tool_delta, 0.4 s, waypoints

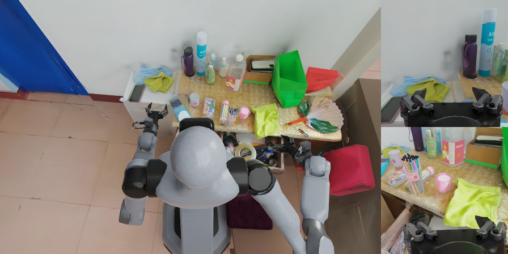R 455 1109 493, -31 58 75, 93 1 38, 90. L -216 1086 725, 11 23 97, 99 1 -12, 90. Camera 1254, -2 89 46, 100 2 0

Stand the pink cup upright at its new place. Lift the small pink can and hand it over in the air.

R523498539508488491500 L489535512485497505500
